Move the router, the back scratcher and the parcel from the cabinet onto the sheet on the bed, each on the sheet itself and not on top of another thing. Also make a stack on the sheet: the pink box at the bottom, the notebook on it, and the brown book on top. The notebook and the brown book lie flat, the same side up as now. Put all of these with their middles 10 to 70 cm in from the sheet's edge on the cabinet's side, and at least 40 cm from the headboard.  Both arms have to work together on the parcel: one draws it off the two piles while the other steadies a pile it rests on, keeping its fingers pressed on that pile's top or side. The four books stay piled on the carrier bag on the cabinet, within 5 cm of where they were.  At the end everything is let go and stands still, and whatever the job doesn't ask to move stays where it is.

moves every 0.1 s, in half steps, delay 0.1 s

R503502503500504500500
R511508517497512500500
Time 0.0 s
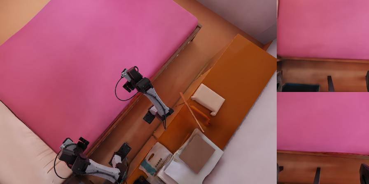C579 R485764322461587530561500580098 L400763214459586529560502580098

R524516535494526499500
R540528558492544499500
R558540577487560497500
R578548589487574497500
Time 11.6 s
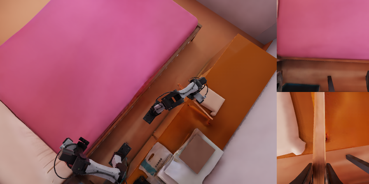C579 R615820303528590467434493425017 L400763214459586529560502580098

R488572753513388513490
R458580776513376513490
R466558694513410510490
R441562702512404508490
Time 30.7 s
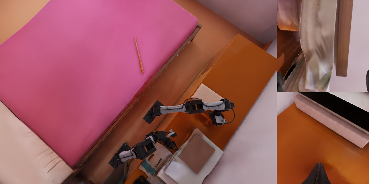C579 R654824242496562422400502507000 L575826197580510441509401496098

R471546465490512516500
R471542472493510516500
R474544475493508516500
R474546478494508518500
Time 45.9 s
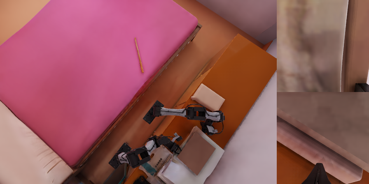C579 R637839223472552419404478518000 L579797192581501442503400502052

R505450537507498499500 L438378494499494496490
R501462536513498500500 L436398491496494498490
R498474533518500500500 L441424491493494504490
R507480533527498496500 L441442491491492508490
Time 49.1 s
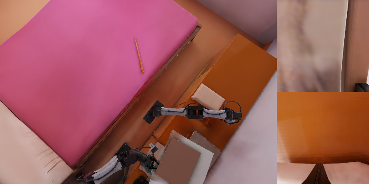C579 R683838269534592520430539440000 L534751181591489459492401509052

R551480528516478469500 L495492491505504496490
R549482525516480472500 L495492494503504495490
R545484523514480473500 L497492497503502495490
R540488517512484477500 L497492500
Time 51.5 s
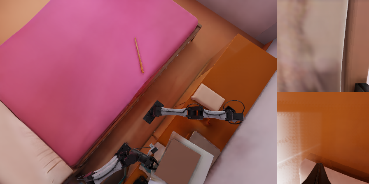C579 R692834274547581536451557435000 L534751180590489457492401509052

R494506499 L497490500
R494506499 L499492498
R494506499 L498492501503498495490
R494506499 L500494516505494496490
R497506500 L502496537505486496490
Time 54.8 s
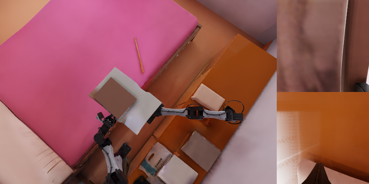C579 R692835274546582535450557435000 L463767265559493581494400496052

L502510499
L500510500
L498508501
L498508501
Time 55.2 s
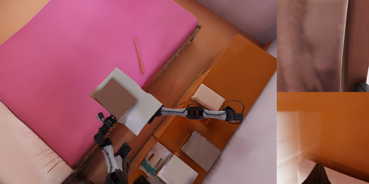C579 R692835274546582535450557435000 L463767264560494580496400495052

L498506501
L498506501
hold
hold
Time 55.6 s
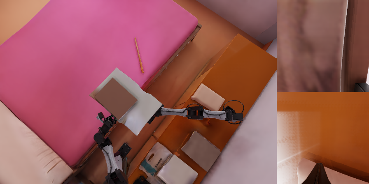C579 R692835274546582535450557435000 L463768264560495580495400497052

hold
hold
L497498503
L489500509
L481506518498496504490
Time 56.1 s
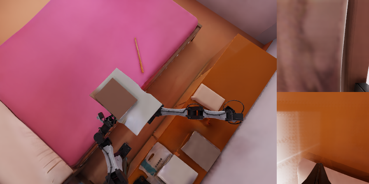C579 R692835274546582535450557435000 L463769265560495580494400498052

L469508528498496507490
L458506537496494511490
L446502547497494515490
L437504552498496520490
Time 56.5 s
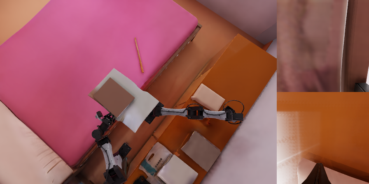C579 R692835274546582535450557435000 L456775270556502583495400505052

L430510553497496521490
L424522552494500521490
L420534548491502520490
L418544542490506519490
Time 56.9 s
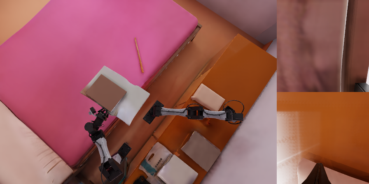C579 R692835274546582535450557435000 L444780278549510586502401510052

L417552535491510518490
L418556526491514515490
L420558516492518512490
L424558505494522508490
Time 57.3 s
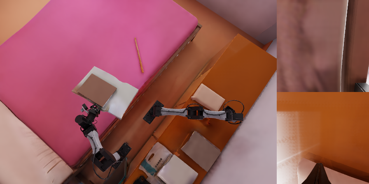C579 R692835274546582535450557435000 L422795287541526587511403523052

L431558495498526504490
L439558486502528496490
L447558476505528491490
L456556469507530484490
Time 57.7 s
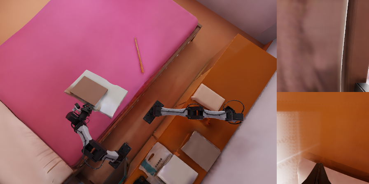C579 R692835274546582535450557435000 L404810288538537585520407531052

L467548463512528477490
L476540458516526472490
L486532452520524465490
L495524450525522461490
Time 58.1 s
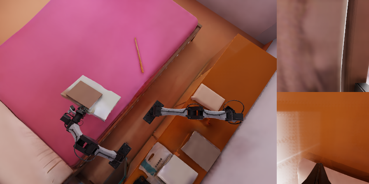C579 R692835274546582535450557435000 L386831281538546580528411537052

L503514451528518456490
L513504450532512450490
L520492452532508445490
L523486458536504449490
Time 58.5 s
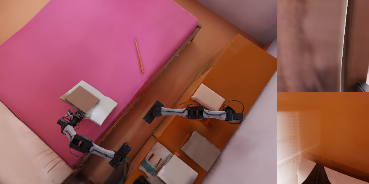C579 R692835274546582535450557435000 L378844274542546578529411536052

L522486461536502452490
L524488462536498455490
L523486465532496458490
L526482468529494463490
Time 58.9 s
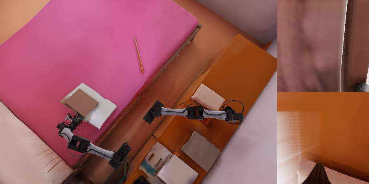C579 R692835274546582535450557435000 L374851267546537581523407529052

L527476476526492466490
L527472486525494467490
L526468494523494471490
L527464501521494472490
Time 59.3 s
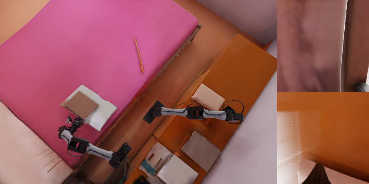C579 R692835274546582535450557435000 L374855262547531582519405525052

L530460501520494471490
L528460503517494470490
L528460503518494472490
L527462504517492470490
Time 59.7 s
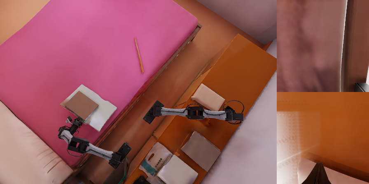C579 R692835274546582535450557435000 L374855262547530583520405523052

L527464504514492470490
L524466504512492467490
L524466504512492467490
L518464503509492467490
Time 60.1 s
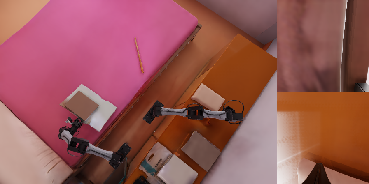C579 R692835274546582535450557435000 L374855261547528584521404519052

L515460506506492469490
L508454509504490471490
L503452510504490473490
L505452509503490472490
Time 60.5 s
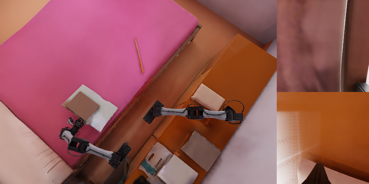C579 R692835274546582535450557435000 L376856261548526584520404518052

L504452507503490472490
L502454506504490473490
L499456506502490475490
L497460505505490481490
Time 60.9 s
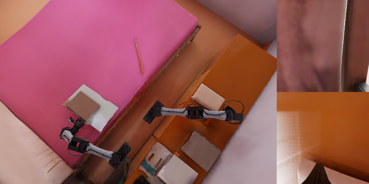C579 R692835274546582535450557435000 L377855261549524584516403519052

L492464506506490485490
L489466506506492492490
L486468509509494498490
L486470509511494501490
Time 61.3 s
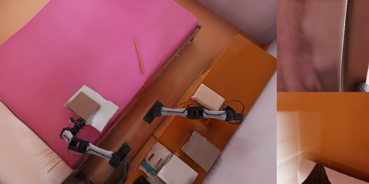C579 R692835274546582535450557435000 L378854261550523584508403522052

L486476509511494501490
L488484507511494501490
L489486506511494501490
L491488508511494501490
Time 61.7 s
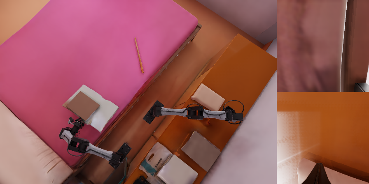C579 R692835274546582535450557435000 L378852261550522584507403521052

L491488508511494501490
L491488508511496501490
L491488508510494500490
L491488508510494500490
L497496505507494496490
L498496504506496495490
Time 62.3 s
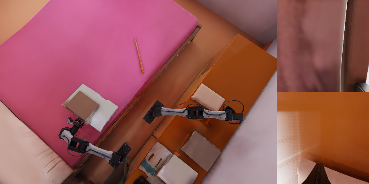C579 R692835274546582535450557435000 L377851261549522584510402519052

L498496504506496495490
L497494505506496495490
L497494505506494495490
L497494505506494495490
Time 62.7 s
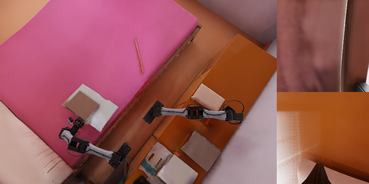C579 R692835274546582535450557435000 L377851261549522584510402519052

L497494505506494495490
L495492504505494493490
L497492505505494493490
L497492505506496495490
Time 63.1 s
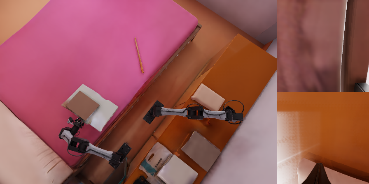C579 R692835274546582535450557435000 L377852261549522584510402519052

L495490507506496495490
L494498505506496498490
L492508506506496498490
L494528505506496498490
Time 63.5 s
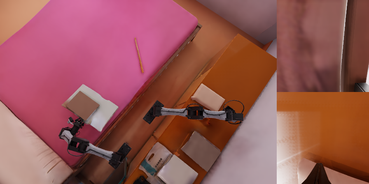C579 R692835274546582535450557435000 L377852261549522584509402520052

L494542505506496498490
L497554505506496495490
L503560503505496493490
L504554502505496493490
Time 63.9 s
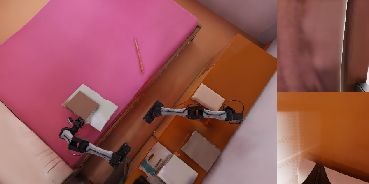C579 R692835274546582535450557435000 L376856262549522584510402519052

L501542502506496495490
L498530504506496498490
L497528505506496498490
L498528504507496496490
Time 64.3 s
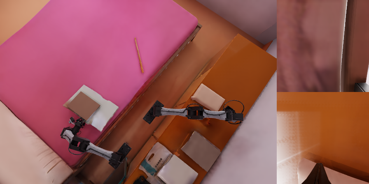C579 R692835274546582535450557435000 L377860261549522584510402520052

L500530503506496495490
L501532502505496493490
L507528499504496492490
L507526499504496492490
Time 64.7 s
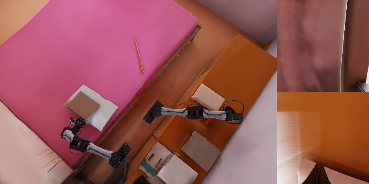C579 R692835274546582535450557435000 L376861262548521585511402518052

L507524499504496492490
L508524501504496492490
L508524501504496492490
L508524501504496492490
L507522499504496492490
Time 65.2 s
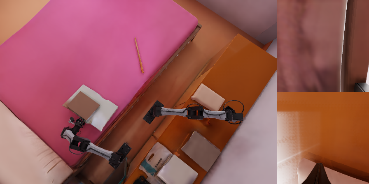C579 R692835274546582535450557435000 L376862262548520585511402517052

L507518499501498492490
L506512498
L503504497
L503500497495502497490
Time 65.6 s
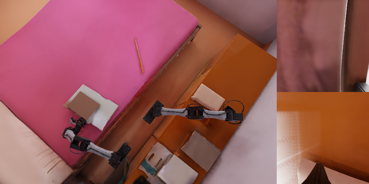C579 R692835274546582535450557435000 L376864262547517587509401514052

L503498497495502497490
L503500497495502497490
hold
L503502497
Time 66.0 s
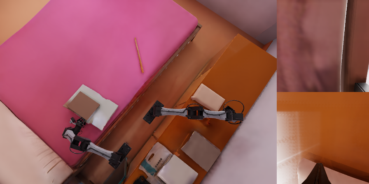C579 R692835274546582535450557435000 L376864262547517587508401515052

L503504497
L503504497
L503506497
L503506497
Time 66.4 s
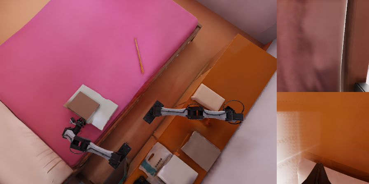C579 R692835274546582535450557435000 L376863262547517587507401515052

L503506497
L504508499494502502540
L506510501493502504540
L507516502485502510539
L502512509478504518508
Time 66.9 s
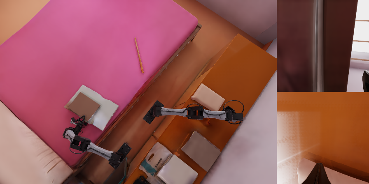C579 R692835274546582535450557435000 L378866262547517587504401517092

L491504518470504530500
L488516523462506536500
L486528524459504539500
L483536524458504540500
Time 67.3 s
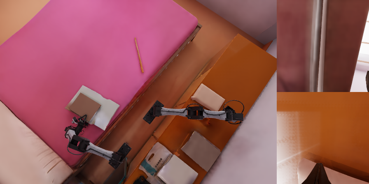C579 R692835274546582535450557435000 L381866263547528584506404528098

L479534522462502539500
L474526519468500537500
L465514508478500533500
L461514496484500531500
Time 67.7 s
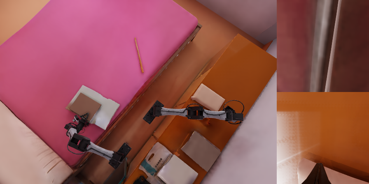C579 R692835274546582535450557435000 L382870265547543577513411543098

L454512479490502529500
L446510466490502529500
L444510458490502529500
L445514446492502525500
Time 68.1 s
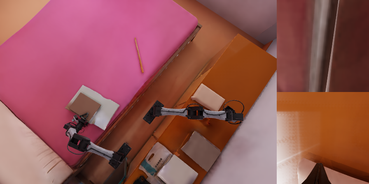C579 R692835274546582535450557435000 L380870264545547576516412544098

L453510440491502520500
L462504441490504516500
L471488443490506513500
L475472445492506512500
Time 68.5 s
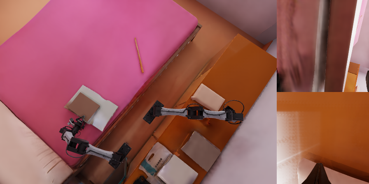C579 R692835274546582535450557435000 L373866257541549577519413545098

L484448459492506512500
L487430469491508515500
L489432480491508518500
L490446485492508519500
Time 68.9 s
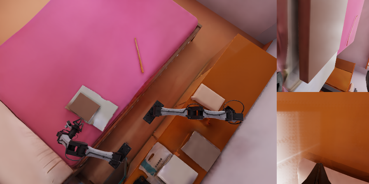C579 R692835274546582535450557435000 L371856252542547577516412545098

L493482485491508518500
L496510485490508516500
L494524484490508516500
L491526486490506519500
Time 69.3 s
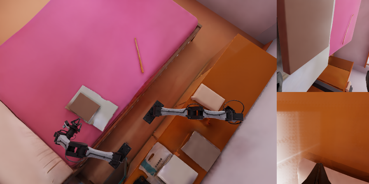C579 R692835274546582535450557435000 L371848252543547577516412544098

L489526486490506519500
L489526486490506519500
L489526486490506519500
L491524486490506516500
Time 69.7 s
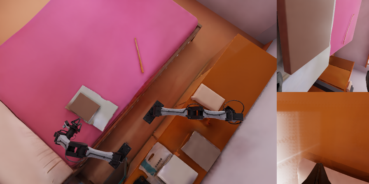C579 R692835274546582535450557435000 L371849252542548577519413545098

L493518488492504512500
L494510492494502508500
L496504495495502504500
hold
